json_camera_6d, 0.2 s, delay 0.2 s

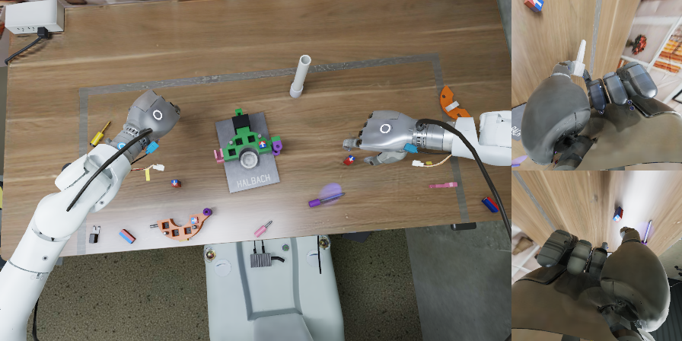R 253 -42 791, -4 14 99, 81 59 -5, 37, tips -56 -138 236, -56 -184 236, -27 -142 136, -6 -143 132, 16 -145 128. L -230 -121 796, -33 -16 93, 42 -91 0, 20, tips -46 155 224, -46 183 226, -21 153 128, -1 156 123, 20 157 118. Camera 888, 0 -16 -99
{"right": {"position": [0.253, -0.042, 0.791], "rotation": [0.591, -0.796, 0.133, 0.806, 0.589, -0.053], "gripper": 0.037, "thumb": [-0.056, -0.138, 0.236], "index": [-0.056, -0.184, 0.236], "middle": [-0.027, -0.142, 0.136], "ring": [-0.006, -0.143, 0.132], "little": [0.016, -0.145, 0.128]}, "left": {"position": [-0.230, -0.121, 0.796], "rotation": [-0.843, -0.392, -0.368, 0.422, -0.906, -0.004], "gripper": 0.020, "thumb": [-0.046, 0.155, 0.224], "index": [-0.046, 0.183, 0.226], "middle": [-0.021, 0.153, 0.128], "ring": [-0.001, 0.156, 0.123], "little": [0.020, 0.157, 0.118]}}

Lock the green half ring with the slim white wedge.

{"right": {"position": [0.253, -0.043, 0.791], "rotation": [0.591, -0.795, 0.132, 0.806, 0.590, -0.053], "gripper": 0.036, "thumb": [-0.056, -0.138, 0.236], "index": [-0.056, -0.185, 0.236], "middle": [-0.027, -0.142, 0.136], "ring": [-0.006, -0.143, 0.132], "little": [0.016, -0.145, 0.128]}, "left": {"position": [-0.197, -0.135, 0.769], "rotation": [-0.959, -0.255, -0.125, 0.263, -0.963, -0.054], "gripper": 0.004, "thumb": [-0.046, 0.155, 0.224], "index": [-0.046, 0.184, 0.226], "middle": [-0.021, 0.153, 0.128], "ring": [-0.001, 0.156, 0.123], "little": [0.020, 0.157, 0.118]}}
